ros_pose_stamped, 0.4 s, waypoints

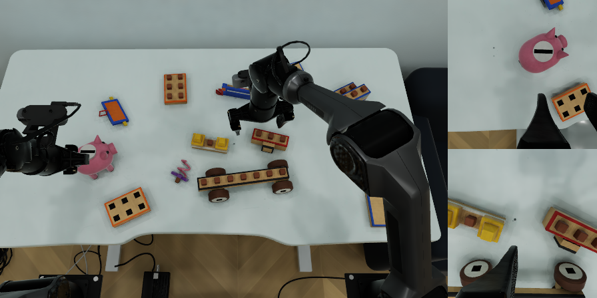R 393 -85 98, -1 -1 -100, 20 -98 1, 99. L 259 321 202, 34 0 -94, 0 -100 0, 44. Camera -3 6 854, 40 -1 -92, 0 -100 1
right_pose: {position: {x: 0.3927, y: -0.0853, z: 0.0978}, orientation: {x: 0.995, y: 0.098, z: -0.003, w: 0.003}}
right_gripper: {position: 0.0986}
left_pose: {position: {x: 0.2588, y: 0.3214, z: 0.2018}, orientation: {x: 0.985, y: 0.002, z: 0.175, w: 0.000}}
left_gripper: {position: 0.0436}

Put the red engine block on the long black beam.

right_pose: {position: {x: 0.3957, y: -0.1178, z: 0.0792}, orientation: {x: 0.996, y: -0.088, z: -0.001, w: 0.001}}
right_gripper: {position: 0.0994}
left_pose: {position: {x: 0.2587, y: 0.3214, z: 0.2017}, orientation: {x: 0.985, y: 0.002, z: 0.174, w: 0.001}}
left_gripper: {position: 0.0439}
